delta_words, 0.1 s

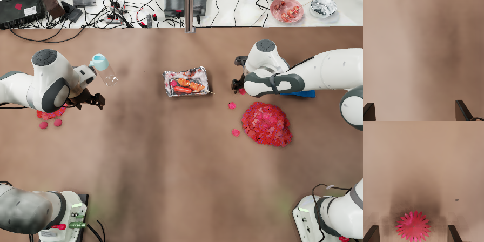R 288 1055 570, -1 100 -1, 100 1 7, 76. L -404 888 410, 0 100 0, 100 0 -1, 87. Camera 1070, -2 93 36, 100 2 0

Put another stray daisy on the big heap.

R left 1 down 2 ccw 1 tipright 1 open 1 L right 0 open 1
